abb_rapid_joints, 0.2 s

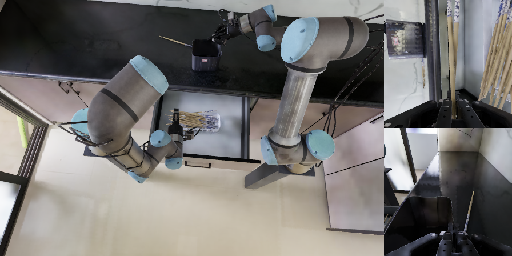R joints 99 -59 105 -144 -35 99, 549 -8 120, -5 82 -57, 100 6 0, 4. L joints -32 -58 142 -112 -41 116, 201 133 -25, 95 9 -31, -31 4 -95, 5. Camera -304 28 1054, 36 1 -93, 9 -100 2
T_ROB_R: MoveAbsJ [98.8,-59.0,104.9,-143.6,-35.3,99.4], vmax, fine, tool0;
T_ROB_R: g_MoveTo 3.5;
T_ROB_L: MoveAbsJ [-31.6,-57.6,141.6,-112.4,-40.5,116.5], vmax, fine, tool0;
T_ROB_L: g_MoveTo 5.3;

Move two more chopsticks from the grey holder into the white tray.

T_ROB_R: MoveAbsJ [98.8,-59.0,105.0,-144.0,-35.3,99.7], vmax, fine, tool0;
T_ROB_R: g_MoveTo 26.5;
T_ROB_L: MoveAbsJ [-29.8,-58.4,142.2,-118.4,-42.3,123.0], vmax, fine, tool0;
T_ROB_L: g_MoveTo 0.0;
